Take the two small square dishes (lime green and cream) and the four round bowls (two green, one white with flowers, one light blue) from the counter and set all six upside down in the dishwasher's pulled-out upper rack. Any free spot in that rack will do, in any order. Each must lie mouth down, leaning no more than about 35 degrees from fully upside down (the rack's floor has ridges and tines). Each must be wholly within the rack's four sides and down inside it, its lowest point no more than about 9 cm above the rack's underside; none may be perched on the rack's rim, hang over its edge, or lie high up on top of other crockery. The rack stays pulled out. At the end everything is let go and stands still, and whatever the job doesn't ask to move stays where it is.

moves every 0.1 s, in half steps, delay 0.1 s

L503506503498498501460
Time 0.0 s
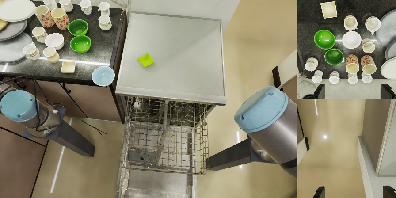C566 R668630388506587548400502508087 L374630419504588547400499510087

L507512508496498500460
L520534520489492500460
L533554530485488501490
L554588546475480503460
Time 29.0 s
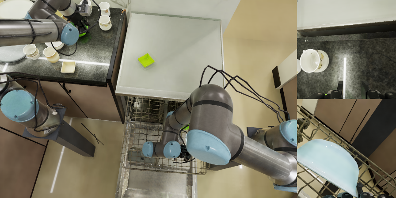C566 R571794295584553504533453418009 L418703441515595529492530405032

R515522494501502487491 L366580542509496522500
R509512496500502494491 L391578539509496518500
R507506497 L411574536508498514500
R506504498 L433558528506498511500
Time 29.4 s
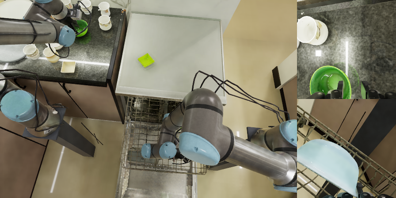C566 R572797295587549503530452418009 L403712446506594532491533406032

R506502498 L452544520505498507500
R506502498 L469528514
R504502499 L481516507
L487508505
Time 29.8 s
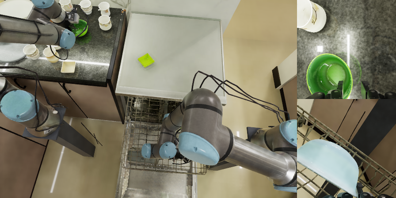C566 R572797295587549503530452418009 L399717448504594534491534406032

L493504503
L494502502
L494502502
L494500502
L496500500
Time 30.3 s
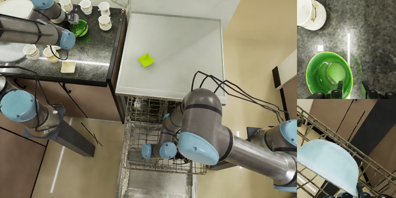C566 R573797295587549502529451418009 L398718449503594534491534407032

hold
hold
hold
hold
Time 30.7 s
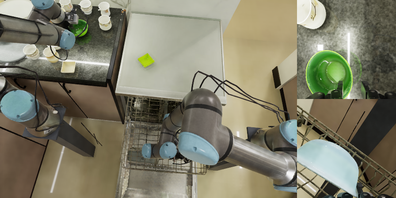C566 R573797295587549502529451418009 L397718449503594534491535407032

hold
R498504501 L503504503
R498508501 L504510505
R496520501 L505524509
R496532501 L508540514
R496540501 L506550517
R497544503 L507556519
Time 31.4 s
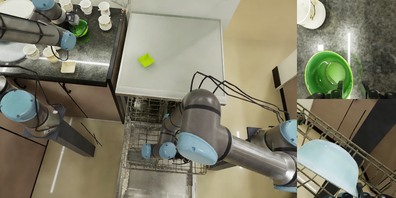C566 R572800295587549502529451418009 L398721450503594534491535407032

R499538503 L505554519
R501530502 L505550519
R496518501500500500521 L504540516
R494510500500500500521 L502530512
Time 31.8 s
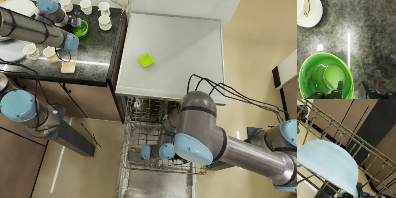C566 R572804295587549503529452418009 L398727452503594534491535407032

R478500500501500502521 L501520508500500500468
R467492498501502502521 L501512504500500500468
R453480494500504506518 L501506502500500500468
R439470491500506511500 L501504502
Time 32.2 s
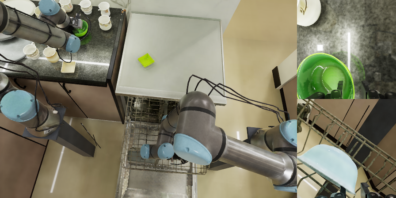C566 R569804295587549502529452417030 L399729453503594534491535407019

R430450490498506524500 L501502502498500501481
R426432490499504537500 L501502502498500501495
R428414491498504550500 L500502500498500501495
R433402493499502558500 L499502498498500501495
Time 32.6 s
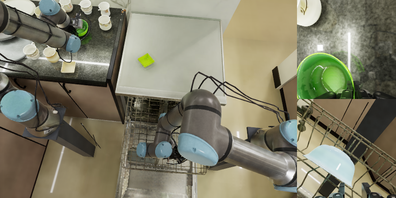C566 R560796294579561500534456417030 L399729453503594534491534407005

R447412495498500552500
R461428498499500543500
R476452498498500529500
R487470499498500518500
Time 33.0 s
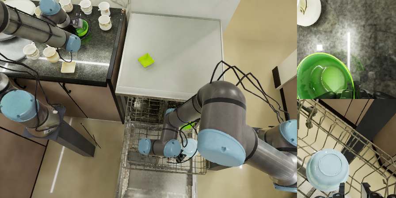C566 R555788293567574500541462417030 L399729453503594534491534406005

R493484498499500509500
R496492500
R497496499
hold
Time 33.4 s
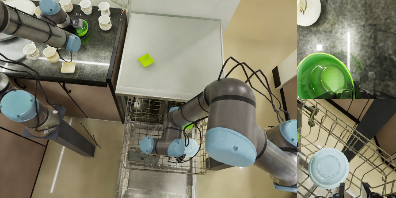C566 R554786293565576500543463417030 L399729453503594534491534406005

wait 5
L500494500
L500488500
L505468496501500497495
L510450492
R500494504500502500500 L532424483502500493495
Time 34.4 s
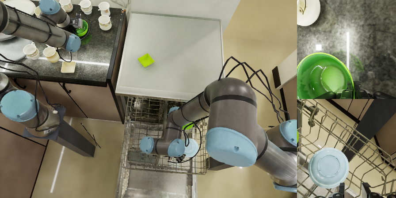C566 R554786293564576499543464417030 L399727452503594533491534406005

R501488508499504503500 L551406472502498489495
R502462523498510507500 L588402460502498484495
R503440535495514510500 L616404451504496481495
R505404554496524517500 L650420451507496478495
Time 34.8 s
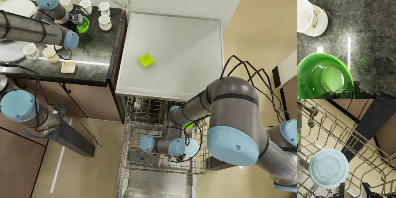C566 R554783295563577498541464416030 L406717449507594534493535406005

R507374570493530522500 L675438453509494477495
R517346583494538528500 L694458458512494476495
R525326593493544533500 L707472464514494475495
R541314596495548538500 L715482463514494475495
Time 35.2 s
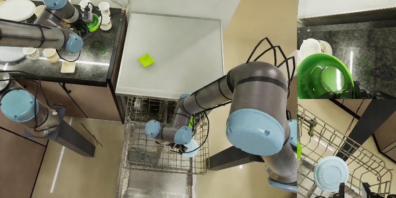C566 R555767303555583488533465412030 L427710444515591538499538408005

R554310597497552542500 L718490460513494473495
R573312590499556548500 L718494449513494473495
R586316585502558551500 L718492443513494472495
R585324583505560552500 L715492429512494470495
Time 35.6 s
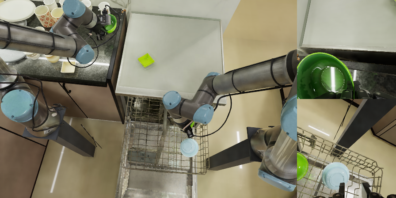C566 R561744315535591476519468407030 L453709439523587543505543410005

R581332585507558551500 L710492418509494469495
R552344596509554546500 L705492405507496467495
R526354608507550542500 L702492395506496466495
R488362626507542534500 L693492384504496464495
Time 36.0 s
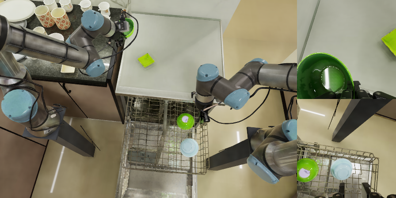C566 R569724326509596474502473404030 L478709429533582547513546412005

R459366644504536528500 L687492373501496463495
R438368658503530525500 L678492361498498462495
R427368669500526523500 L673492353497498463495
R425368674500524522500 L663492344494498462495
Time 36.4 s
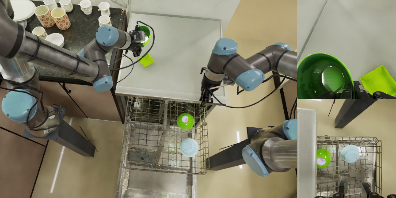C566 R564708343494597475491474404030 L501708414544576548521543412005

R427366678500524522500 L656490336491498460495
R429370679499524520500 L646490327489500461495
R431374678501524519500 L639490321487500460495
R426400670502524521500 L626490319488500462495
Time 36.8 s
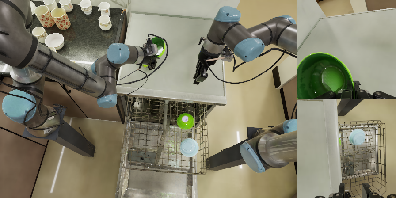C566 R555692365483596476484473405030 L519708395555570546527537411005

R420424661502524521500 L616492321486500463495
R410470641500524522500 L595492340485500467495
R401506623500524522500 L579492359487502473495
R402538597501522519500 L558494394490502478495
